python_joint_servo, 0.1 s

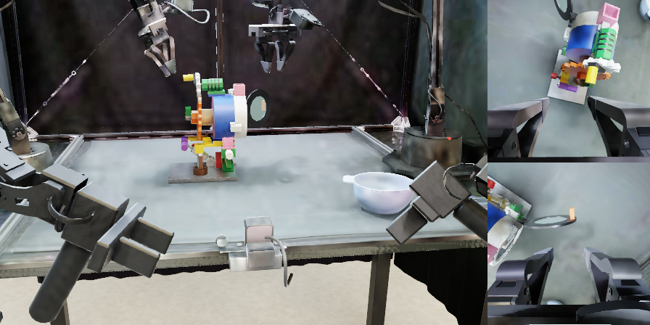R joints -25 6 -9 1 93 -149, 157 -113 248, -1 0 -100, 57 -82 -1, 37. L joints 28 -15 16 -17 71 15, 109 144 243, -9 -41 -91, -96 -22 20, 44. Camera -1022 106 369, 95 -11 -30, -12 -99 0
right.servo_j([-0.432, 0.100, -0.159, 0.020, 1.631, -2.596])
right.gripper.move(0.037)
left.servo_j([0.485, -0.267, 0.279, -0.301, 1.239, 0.264])
left.gripper.move(0.044)

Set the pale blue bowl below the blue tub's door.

right.servo_j([-0.371, -0.016, -0.057, 0.019, 1.652, -2.501])
right.gripper.move(0.038)
left.servo_j([0.535, -0.225, 0.225, -0.322, 1.305, 0.213])
